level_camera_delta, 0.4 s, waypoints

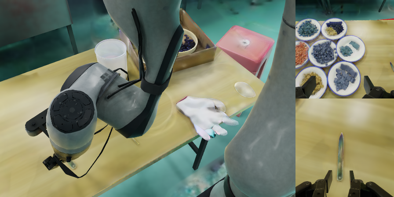R -219 638 331, -28 92 27, 69 -1 73, 36. L -516 298 136, -25 87 42, 85 -1 53, 88. Camera 702, 0 76 65, 100 -1 0

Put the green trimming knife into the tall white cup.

R485522505503504503501
